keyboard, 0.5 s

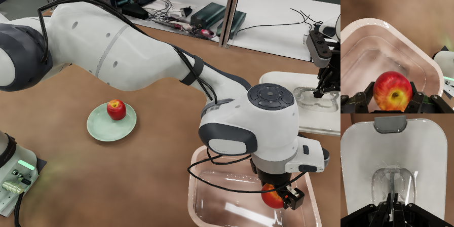R 458 492 462, 0 100 0, 14 0 99, 8. L 283 593 186, 34 92 -18, 42 -32 -85, 70. Camera 733, 0 79 61, 100 0 0

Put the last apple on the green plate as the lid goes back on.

R> x8 L> a100 r47 w55 x41
